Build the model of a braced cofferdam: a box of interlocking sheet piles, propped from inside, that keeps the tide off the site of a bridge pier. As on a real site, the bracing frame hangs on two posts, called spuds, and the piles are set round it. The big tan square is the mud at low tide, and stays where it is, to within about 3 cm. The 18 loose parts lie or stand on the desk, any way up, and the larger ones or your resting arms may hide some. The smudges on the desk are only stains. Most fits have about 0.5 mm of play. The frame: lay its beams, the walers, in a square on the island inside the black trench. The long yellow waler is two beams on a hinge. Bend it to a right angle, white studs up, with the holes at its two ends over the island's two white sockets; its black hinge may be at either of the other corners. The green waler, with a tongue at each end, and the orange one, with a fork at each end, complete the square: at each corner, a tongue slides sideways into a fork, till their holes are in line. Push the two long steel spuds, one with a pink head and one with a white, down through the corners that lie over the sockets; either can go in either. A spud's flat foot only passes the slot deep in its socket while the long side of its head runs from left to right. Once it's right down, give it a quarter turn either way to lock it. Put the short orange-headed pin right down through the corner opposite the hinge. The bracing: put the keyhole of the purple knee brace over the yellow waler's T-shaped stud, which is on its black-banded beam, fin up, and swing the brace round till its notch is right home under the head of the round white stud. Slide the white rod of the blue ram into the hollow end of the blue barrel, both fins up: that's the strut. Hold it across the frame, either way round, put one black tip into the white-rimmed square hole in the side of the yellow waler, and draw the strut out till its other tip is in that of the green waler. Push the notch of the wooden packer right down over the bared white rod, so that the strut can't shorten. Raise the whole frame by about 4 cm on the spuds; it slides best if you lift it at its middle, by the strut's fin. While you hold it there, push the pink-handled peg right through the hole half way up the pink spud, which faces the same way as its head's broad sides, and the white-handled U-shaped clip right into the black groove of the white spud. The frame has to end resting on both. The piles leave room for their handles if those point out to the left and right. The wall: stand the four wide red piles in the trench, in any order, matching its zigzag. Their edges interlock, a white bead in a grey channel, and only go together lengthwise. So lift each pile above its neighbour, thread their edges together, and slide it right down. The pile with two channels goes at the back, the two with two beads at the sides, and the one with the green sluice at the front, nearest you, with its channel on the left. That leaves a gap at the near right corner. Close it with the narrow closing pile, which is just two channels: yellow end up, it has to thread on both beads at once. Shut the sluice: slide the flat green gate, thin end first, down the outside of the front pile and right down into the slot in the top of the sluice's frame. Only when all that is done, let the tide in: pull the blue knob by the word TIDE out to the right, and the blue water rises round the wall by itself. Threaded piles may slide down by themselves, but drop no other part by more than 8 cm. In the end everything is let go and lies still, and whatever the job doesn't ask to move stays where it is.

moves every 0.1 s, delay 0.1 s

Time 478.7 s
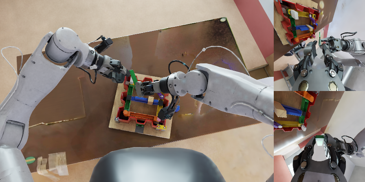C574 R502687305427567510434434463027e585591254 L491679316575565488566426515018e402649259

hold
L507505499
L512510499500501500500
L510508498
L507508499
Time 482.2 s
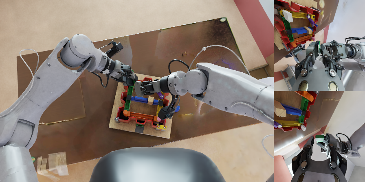C574 R502687306427567510435434463039e585590254 L500687315575565487566426514003e407653260

hold
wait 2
R509492498
R518483497
R522480498496503503500
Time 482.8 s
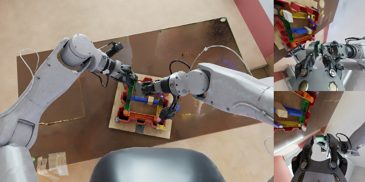C574 R504685305427567509435434464041e586590253 L500687315575565487566426514003e407653260

R520482498493506505500
R514488499489509507500
R509492500487511508500
R507495500487511509500 L500499500497497495498
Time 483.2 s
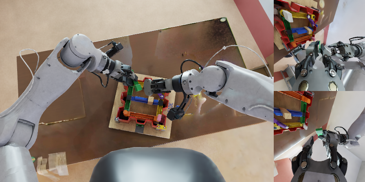C574 R510679304423563509437425479041e594589248 L500687315575565487566426514003e407654260

R507497499486511509500 L501499499494494491498
R507498498485511509500 L500501499491491488498
R507497498486511509500 L501500498490491486498
R507497498486511509500 L500501498490490486498
